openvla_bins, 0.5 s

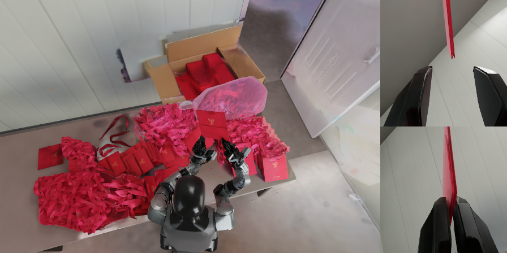R 148 56 918, -51 -82 -26, 55 -54 63, 4. L 52 55 1002, 7 -76 -65, 45 -55 70, 35. Camera 1186, 2 -50 -87

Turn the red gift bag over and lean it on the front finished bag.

142 133 143 119 172 130 0 101 126 153 109 103 99 109
